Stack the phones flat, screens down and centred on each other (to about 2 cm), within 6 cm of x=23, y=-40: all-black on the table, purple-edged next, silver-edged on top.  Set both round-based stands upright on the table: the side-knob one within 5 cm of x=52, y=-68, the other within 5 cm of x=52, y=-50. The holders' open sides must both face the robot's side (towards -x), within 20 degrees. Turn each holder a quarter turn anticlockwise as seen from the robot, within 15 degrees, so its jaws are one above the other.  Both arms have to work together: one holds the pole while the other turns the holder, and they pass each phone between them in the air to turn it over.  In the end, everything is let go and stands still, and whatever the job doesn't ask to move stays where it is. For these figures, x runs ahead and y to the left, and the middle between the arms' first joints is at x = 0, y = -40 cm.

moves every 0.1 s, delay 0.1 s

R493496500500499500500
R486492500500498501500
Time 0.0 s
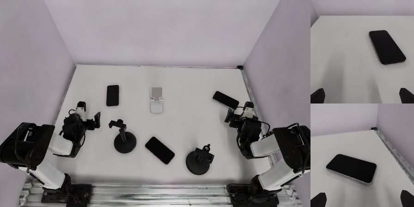C558 R608702365518528594598504480095 L415708363509536593600497492095

R470481499500495502500
R458467498501493503500
R449456496502493504500
R447452494501493504500
R449456488498495502500
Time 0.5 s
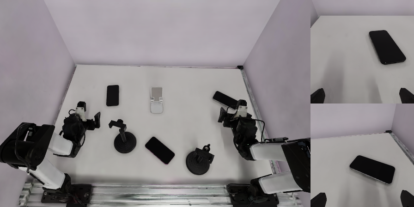C558 R590690363504526596600507494095 L415708363509536593600497492095

R452461483496496500500
R455462481495497497500
R456461480496498495500
R457460482497499493500
R456459482499500492500
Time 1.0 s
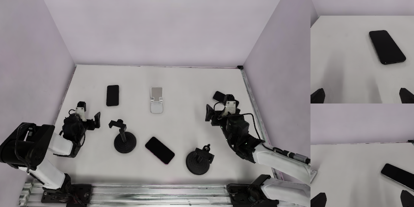C558 R567673356491527596600506508095 L415708363509536593600497492095

R461466486500501492500
R466473489501502492500
R470481492500502491500
R481488495500503492500
R478486494502502494500
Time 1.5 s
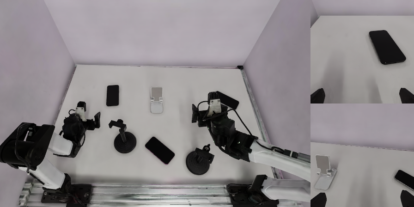C558 R549663350487527595599497514095 L415708363509536593600497492095

R474485493503501494500
R464484491503499494500
R472485494503500495500
R474488492503500496500
R473491490504499496500
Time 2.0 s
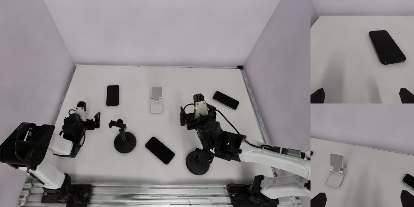C558 R537661346485526595598492518095 L415708363509536593600497492095

R464492486504497495500
R471492489504498496500
R471491488504498498500
R471490486504497500500
R463491482504495501500
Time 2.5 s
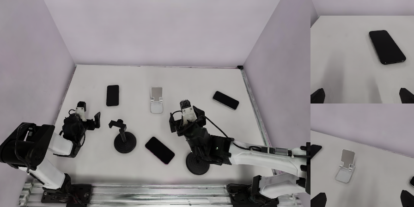C558 R525663340479526594596485525095 L415708363509536593600497492095

R470491486504496502500
R472493485504496502500
R471493483504495503500
R465494478504493504500
R471493482503495504500
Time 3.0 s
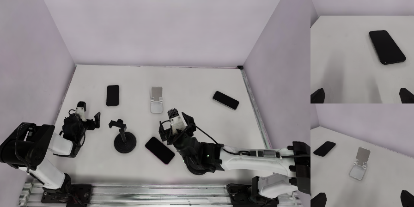C558 R513667331470526592592483535095 L415708363509536593600497492095

R471495482503494505500
R470496481502493506500
R464499476502490507500
R470498480501491506500
R468500481501490507500
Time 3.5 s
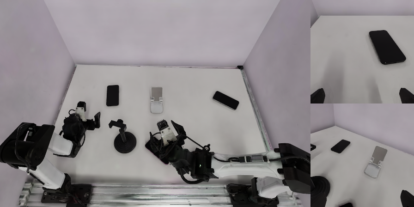C558 R503671322460525588588483545095 L415708363509536593600497492095

R466503481500489508500
R460509477500486509500
R467507480500488507500
R466508485500487508468
R465510489500487510468
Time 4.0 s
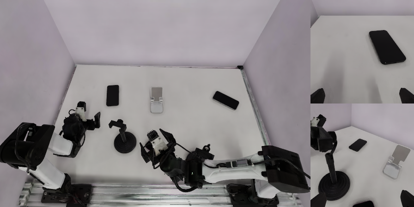C558 R493676316447524581582488556084 L415708363509536593600497492095

R461517490500485511479
R469514492500488508500
R472510497501489509500
R476503501502491510500
R476503503502491511500
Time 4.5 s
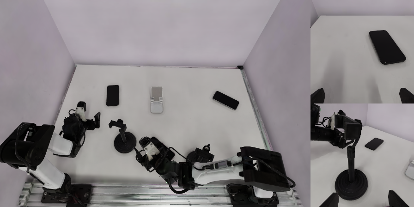C558 R483685313435522573573493568064 L415708363509536593600497492095

R479505505502493509500
R481500506502494509500
R483493504502495509500
R485489504502496509500
R486487505502496509500
